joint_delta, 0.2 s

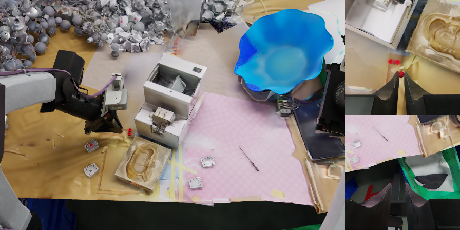R joints -11 86 111 -87 -6 -9, 280 -271 316, 48 1 -88, -1 -100 -1, 19. L joints 4 101 56 -32 50 73, 329 146 48, 20 -76 -62, -97 -26 0, 7. Camera -63 -99 802, 52 14 -84, 26 -97 0

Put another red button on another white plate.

R500500500500500500501 L535399412522497464493
